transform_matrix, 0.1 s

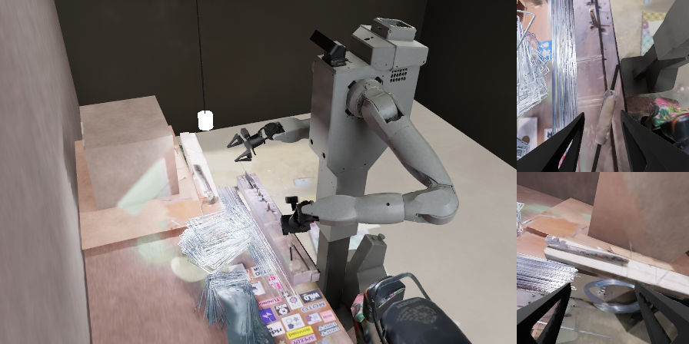R 443 -249 140, 93 0 -37, 11 -96 27, 89. L 395 308 115, 2 -58 -82, -99 9 -9, 49. Camera 976 1558 1318, -28 -78 -56, -94 34 0
right matrix: 0.351 0.106 0.930 0.443 0.286 -0.958 0.001 -0.249 0.891 0.266 -0.367 0.140; gripper: 0.089
left matrix: -0.123 -0.992 0.020 0.395 -0.813 0.089 -0.576 0.308 0.570 -0.087 -0.817 0.115; gripper: 0.049

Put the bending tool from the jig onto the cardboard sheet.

left matrix: -0.184 -0.982 -0.046 0.398 -0.813 0.178 -0.554 0.315 0.553 -0.064 -0.831 0.115; gripper: 0.050
